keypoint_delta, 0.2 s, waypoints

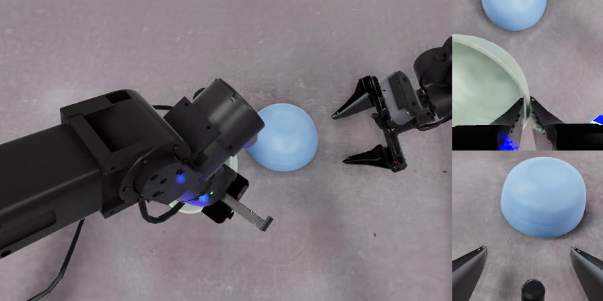R 208 570 345, -78 63 -5, -5 1 100, 89. L -5 467 197, 25 93 26, 78 -4 -63, 6. Camera 604, 0 87 49, 100 0 0

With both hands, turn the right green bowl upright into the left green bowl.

R489501517497497505499498496 L463495505489504503498502495
